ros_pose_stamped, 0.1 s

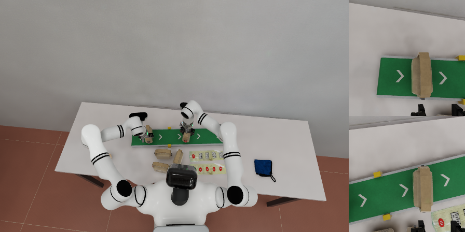R 412 -49 226, 7 -2 -100, -21 -98 1, 45. L 390 205 220, 28 1 -96, 8 -100 1, 46. Camera -120 2 1398, 49 2 -87, 1 -100 -2
right_pose: {position: {x: 0.4125, y: -0.0487, z: 0.2261}, orientation: {x: 0.994, y: -0.105, z: 0.037, w: 0.008}}
right_gripper: {position: 0.0453}
left_pose: {position: {x: 0.3902, y: 0.2050, z: 0.2196}, orientation: {x: -0.989, y: -0.040, z: -0.139, w: 0.001}}
left_gripper: {position: 0.0461}

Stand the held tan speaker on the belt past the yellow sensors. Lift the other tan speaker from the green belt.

right_pose: {position: {x: 0.4142, y: -0.0439, z: 0.2263}, orientation: {x: 0.994, y: -0.105, z: 0.038, w: 0.006}}
right_gripper: {position: 0.0456}
left_pose: {position: {x: 0.3900, y: 0.2103, z: 0.2209}, orientation: {x: -0.989, y: -0.044, z: -0.139, w: 0.002}}
left_gripper: {position: 0.0464}
